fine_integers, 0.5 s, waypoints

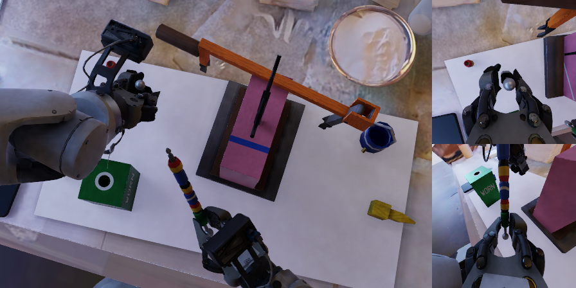R 250 60 72, 38 87 -31, 87 -45 -18, 17. L 409 221 63, 56 -11 -82, -7 -99 8, 24. Camera 222 25 864, 18 7 -98, 36 -93 0
25018,5968,7202,-18464,-9660,-11760,1680,40901,22143,6318,29049,-689,8895,2376

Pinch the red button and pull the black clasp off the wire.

24911,6004,7070,-18392,-9573,-11799,0,41353,21916,3185,29511,-767,9474,4180
